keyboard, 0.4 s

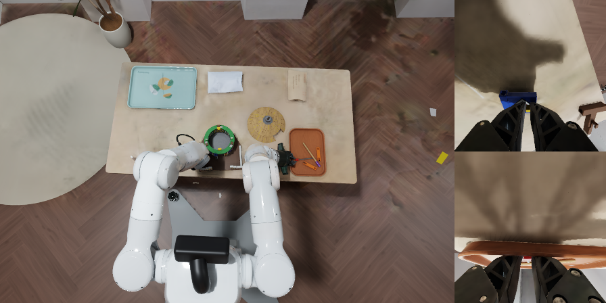R 309 1381 326, 74 66 9, -11 -1 99, 9. L -263 1371 347, -49 85 19, -64 -21 -74, 5. Camera 1398, -1 97 26, 100 1 0

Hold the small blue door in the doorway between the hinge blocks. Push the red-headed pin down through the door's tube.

R> x9 L> d7 r19 s2 i2 q3 l3 x5
